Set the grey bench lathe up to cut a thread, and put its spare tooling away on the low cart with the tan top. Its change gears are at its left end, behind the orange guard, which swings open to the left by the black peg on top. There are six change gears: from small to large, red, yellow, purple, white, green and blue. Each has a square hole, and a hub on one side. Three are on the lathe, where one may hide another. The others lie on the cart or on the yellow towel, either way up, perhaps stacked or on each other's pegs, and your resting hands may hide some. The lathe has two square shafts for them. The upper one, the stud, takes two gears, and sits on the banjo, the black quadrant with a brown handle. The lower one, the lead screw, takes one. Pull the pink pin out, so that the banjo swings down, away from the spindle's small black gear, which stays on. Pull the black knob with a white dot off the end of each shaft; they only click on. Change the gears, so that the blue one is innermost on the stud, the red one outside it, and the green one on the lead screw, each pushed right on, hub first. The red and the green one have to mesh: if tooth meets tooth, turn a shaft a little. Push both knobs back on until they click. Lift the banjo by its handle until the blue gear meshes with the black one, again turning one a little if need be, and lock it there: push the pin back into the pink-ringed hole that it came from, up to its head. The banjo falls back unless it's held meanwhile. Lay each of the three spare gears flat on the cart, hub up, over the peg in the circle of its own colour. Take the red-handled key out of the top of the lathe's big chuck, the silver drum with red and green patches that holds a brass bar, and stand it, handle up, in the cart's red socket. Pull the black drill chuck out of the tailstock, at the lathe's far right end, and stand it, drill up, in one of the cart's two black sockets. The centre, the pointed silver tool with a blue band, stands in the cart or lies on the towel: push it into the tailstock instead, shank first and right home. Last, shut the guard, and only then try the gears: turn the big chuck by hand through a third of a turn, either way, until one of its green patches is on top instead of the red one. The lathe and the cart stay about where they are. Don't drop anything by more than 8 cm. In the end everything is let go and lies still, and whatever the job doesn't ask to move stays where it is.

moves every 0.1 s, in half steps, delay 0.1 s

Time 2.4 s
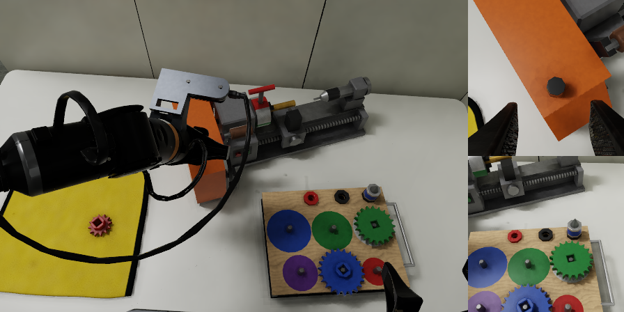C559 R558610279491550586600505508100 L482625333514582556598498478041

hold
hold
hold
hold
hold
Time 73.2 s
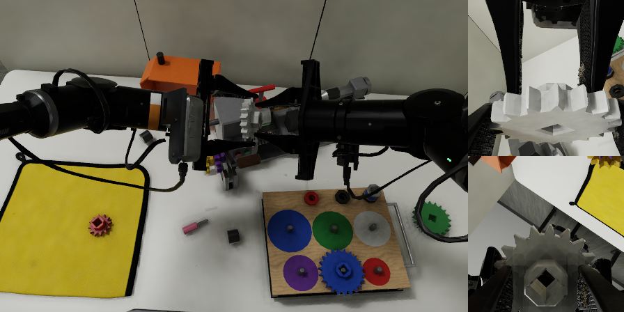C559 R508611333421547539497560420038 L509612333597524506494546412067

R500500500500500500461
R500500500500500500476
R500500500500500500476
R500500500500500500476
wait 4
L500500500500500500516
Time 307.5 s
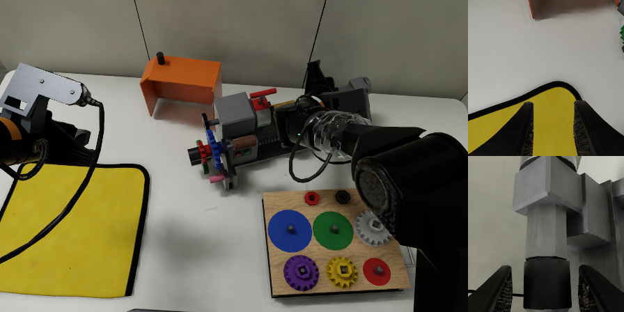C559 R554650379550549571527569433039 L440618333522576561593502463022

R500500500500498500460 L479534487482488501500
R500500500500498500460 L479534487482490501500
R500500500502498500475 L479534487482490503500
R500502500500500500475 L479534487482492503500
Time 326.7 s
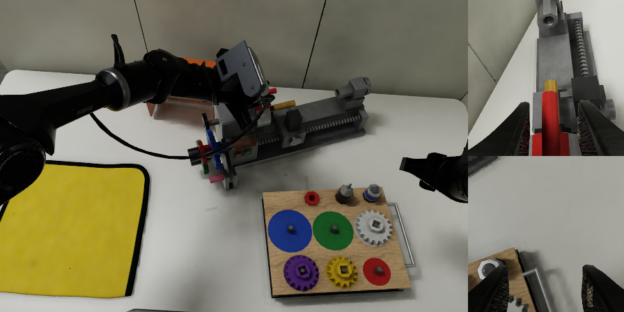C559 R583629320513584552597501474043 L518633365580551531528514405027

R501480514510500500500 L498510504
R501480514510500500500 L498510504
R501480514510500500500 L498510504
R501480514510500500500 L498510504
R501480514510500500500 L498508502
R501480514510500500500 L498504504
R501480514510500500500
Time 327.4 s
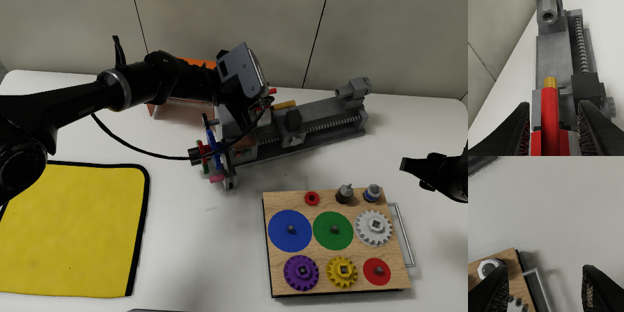C559 R583629320513584552597501474043 L518634365580551531529513405027

R503480512510502500500
R502482510510502498500
R502488506506502498500
R500492504
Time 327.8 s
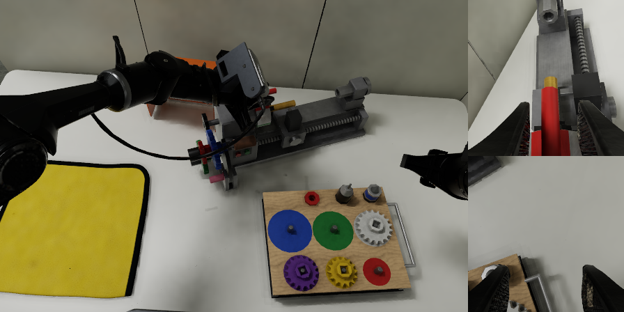C559 R583628321513583555597502474043 L518634365580551531529513405027

R500494502
R502494502
R500494502
R500494502 L500500500500500500474
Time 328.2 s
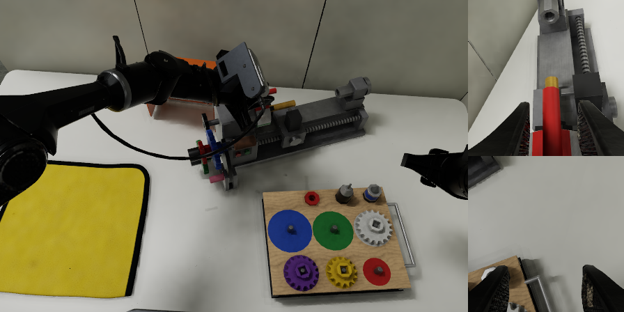C559 R584627321513582555596502474043 L518634365580551532529514405027

R500494502 L500500500500500500474
R500494502 L500500500500500500488
R500494502 L500500500500500500492
R500496502 L500500500500500500492
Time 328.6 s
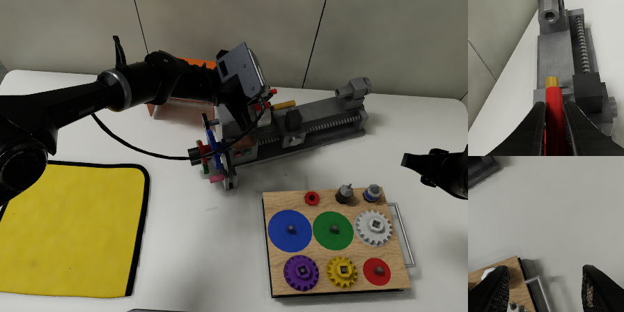C559 R584627321513582555596502473043 L518634365580551532529513405010

R500496502 L500500500500500500492
L502496498
L504494498
L504476496
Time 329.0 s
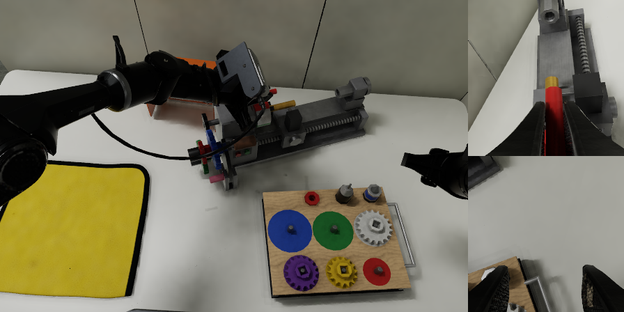C559 R584627321514582555596502473043 L518634365580552532529513405010

L506458492
L529454475498492496492
L550452459496484494492
L550462459496484494492
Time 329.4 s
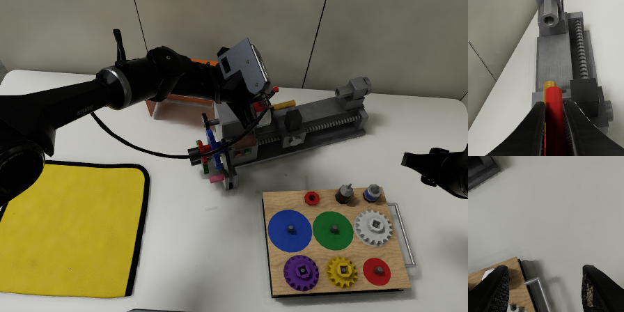C559 R584627321514582556596502473043 L518632364579553532530513405010

L567458445495484488492
L584452426495484482492
L602444407495484478492
L596444411495492478492
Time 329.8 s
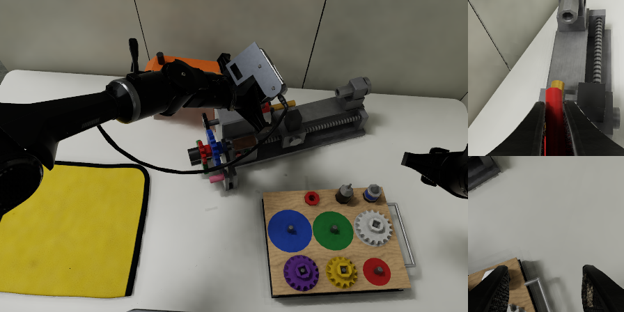C559 R584627321514582556596502473043 L520632364570554547547515413010

L594442409489500477492
L609434389484500469491
L607432389484504469491
L603432393485510471491
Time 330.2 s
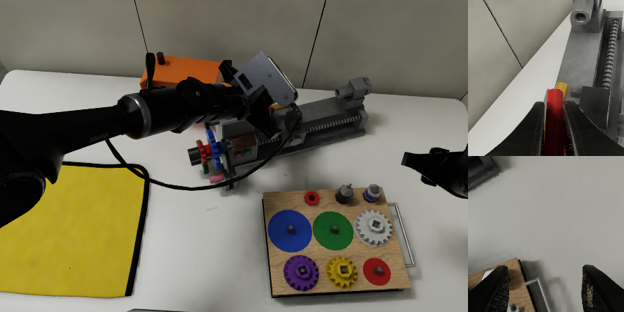C559 R584627321514582556596502473043 L521633364564552556555519419010

L601432397483514471491
L599432399483518471491
L599430399483518471491
L599430399483518471491
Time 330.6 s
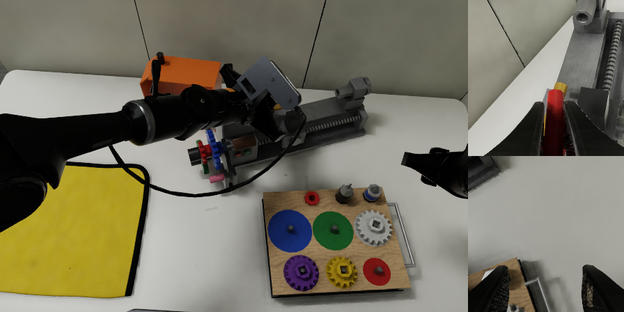C559 R584627321514582556596502473043 L522633363563551558557519420011

L599430399483518471491
L599430399483518471491
L599430399483518471491
L599430399483518471491
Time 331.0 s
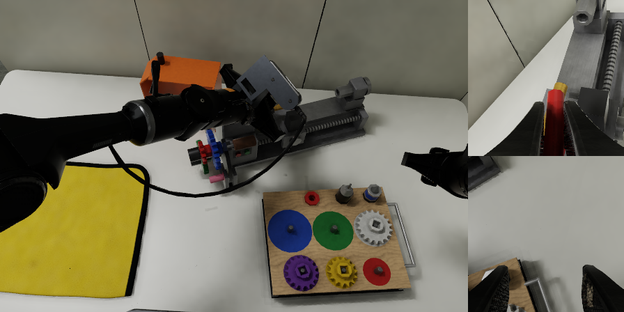C559 R584627321514582556596502473043 L522633363563551558557519420011

L599430399483518471491
L599430399483518471491
L599430399483518471491
L500500500500500500491
hold
L511492489
L511490487496502494491
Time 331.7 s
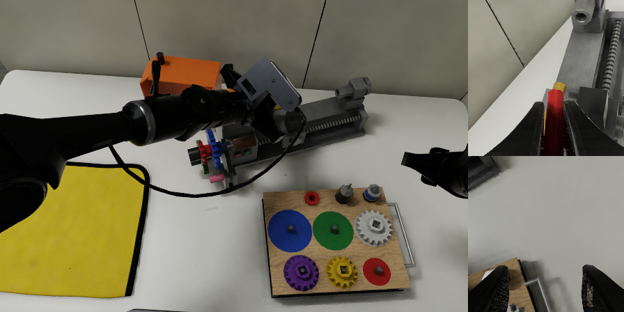C559 R584627321514582556596502473043 L522633363563551558557520420011

L511490487496500494491
L509490490496502494491
L509490490494506494491
L508488494490512492491
L504486498485516489491
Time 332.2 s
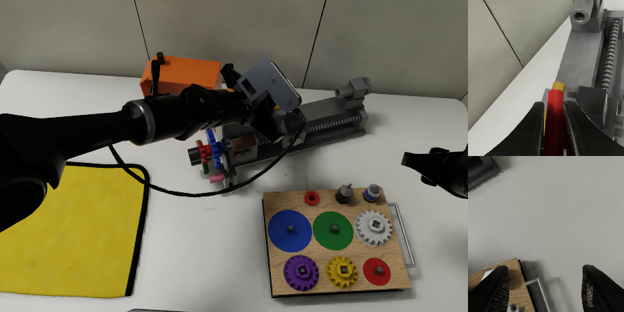C559 R584627321514582556596502473043 L522633363564552557555520419011

L502484502485518487491
L500484502487520487491
L500484504487522487491
L498486504487522487491
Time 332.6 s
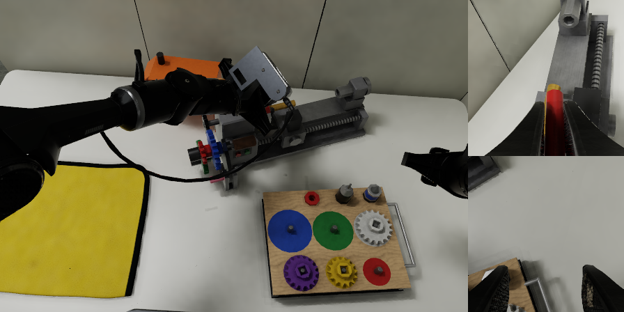C559 R584627321514582556596502473043 L521633364570552548549513414010

L498488506487524489491
L498490504489524489491
L498490504490524491491
L500494502492524490491
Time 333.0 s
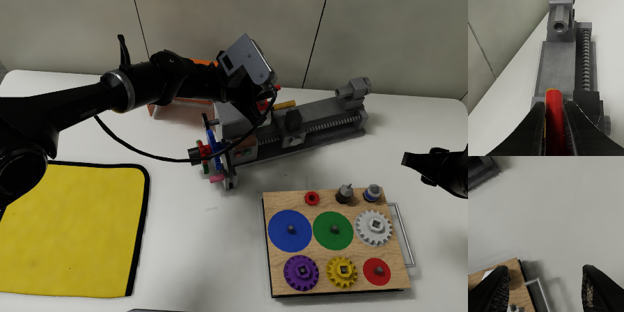C559 R584627321514582556596502473043 L520631366578551536540503409010

L500494500492520492492
L502494496494514494492
L504496494496510496492
L504496494498506498492
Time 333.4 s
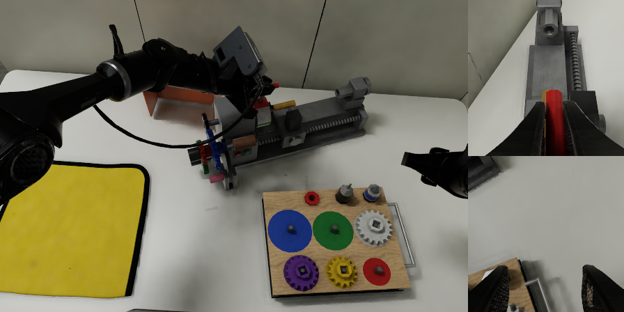C559 R584627321514582556596502473043 L519631367583549526531497405010

L506496492
L506496492
L504496494
L504496494
L506496492
L506496492
L504496494
L504496494
L506496492
L506496492
L506496492
L504496494
L504496494
L504496494
L506496492
L504496494
L504496494
L504496494
L504496494
L504496494
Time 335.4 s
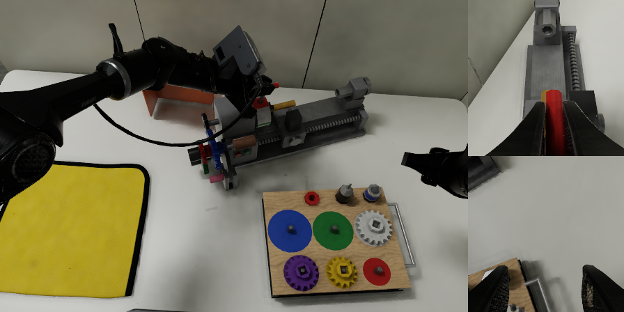C559 R584627321514582556596502473043 L519631367584549525530497405010

L504496494
L504496496
L504496496
L504496498
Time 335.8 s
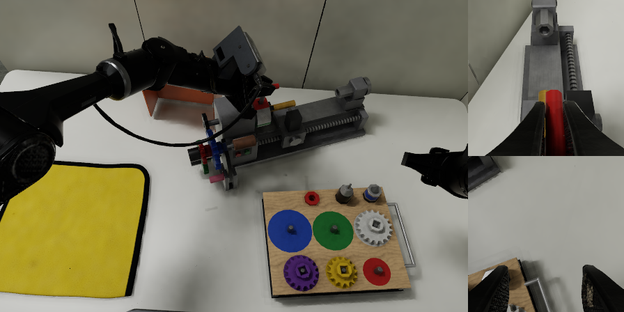C559 R584627321514582556596502473043 L519631366584549524529496404010

L502496498
L504494498
L504492498
L504486496
L504480496
L504482496
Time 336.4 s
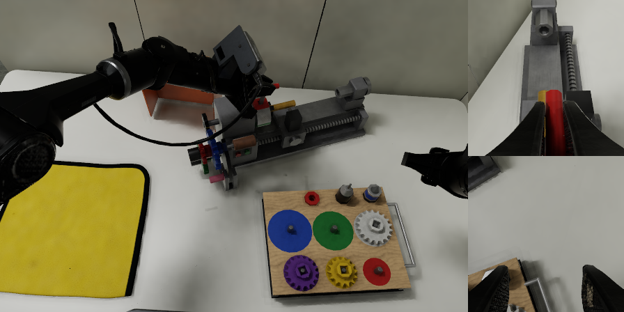C559 R584627321514582556596502473043 L519631366584549523529496404010

L504478496500500498491
L504474496
L506472496
L506470496
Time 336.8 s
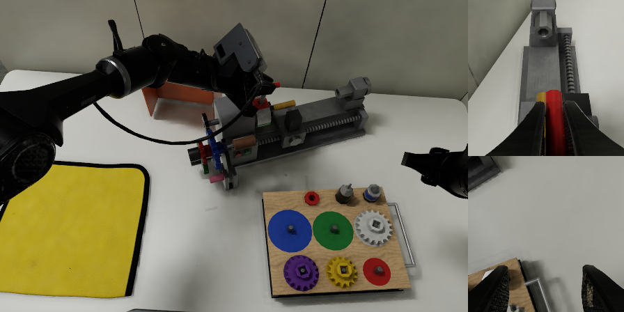C559 R584627321514582556596502473043 L519630366584549523530494405010

L502470496500500498491
L500474498
L500474498
L500472498
